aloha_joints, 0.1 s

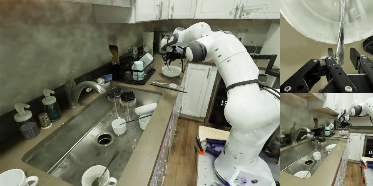R joints -46 48 -20 -65 24 140 -13, 464 -752 93, 29 -41 -87, 82 57 1, 34. Camera 232 539 479, 32 -82 -47, -93 -36 0
[-0.805, 0.837, -0.344, -1.130, 0.415, 2.445, -0.229, 0.39]

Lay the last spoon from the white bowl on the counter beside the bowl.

[-0.824, 0.915, -0.337, -1.031, 0.417, 2.440, -0.214, 0.39]
